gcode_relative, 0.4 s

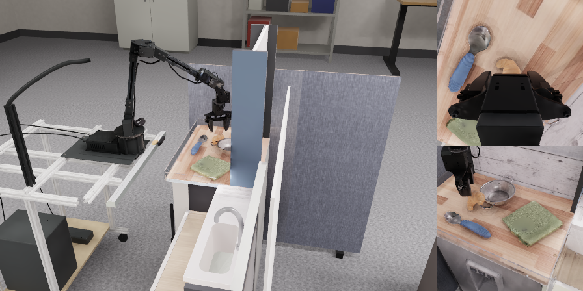R 288 110 68, -1 0 -100, 87 50 -1, 49. Camera 567 -1086 660, -20 86 -48, 97 23 0

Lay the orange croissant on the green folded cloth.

G91 G1 X1.6 Y-2.0 Z-16.0 A0.0 B0.0 C0.0 S49.7
